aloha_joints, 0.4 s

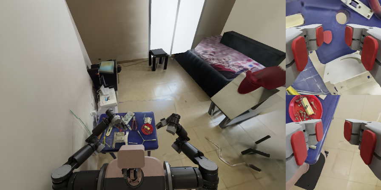R joints -42 104 -134 113 23 -135 -138, 455 -217 153, 32 13 -94, 36 -93 -1, 48. L joints -143 -107 135 -65 -25 104 -28, 499 186 44, 14 -7 -99, -43 -90 0, 49. Camera -84 -58 1225, 67 0 -74, -3 -100 -3
[-2.497, -1.872, 2.362, -1.126, -0.434, 1.815, -0.493, 0.46, -0.738, 1.819, -2.340, 1.965, 0.400, -2.361, -2.414, 0.45]

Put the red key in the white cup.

[-2.497, -1.872, 2.362, -1.126, -0.433, 1.815, -0.493, 0.44, -0.738, 1.819, -2.340, 1.965, 0.400, -2.361, -2.414, 0.45]
